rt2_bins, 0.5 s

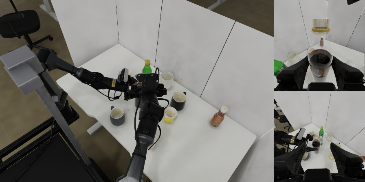R 287 -59 406, 55 69 -46, 78 -62 0, 78. L 326 14 269, 70 -65 -29, -69 -73 -2, 62. Camera -75 -410 1010, 41 46 -79, 75 -66 0

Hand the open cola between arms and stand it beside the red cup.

0 126 124 131 129 126 126 50 138 195 133 126 129 166 106
